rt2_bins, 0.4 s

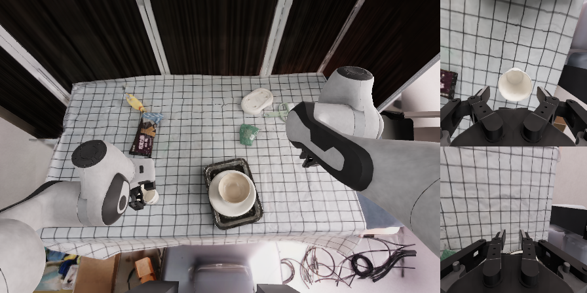R 490 -282 184, -21 0 -98, -98 -5 21, 28. L 393 259 116, 0 -1 -100, -97 -22 0, 85. Camera 226 -11 854, 41 1 -91, 2 -100 0

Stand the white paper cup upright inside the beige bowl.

0 128 128 128 128 128 128 172 128 128 128 128 128 128 1
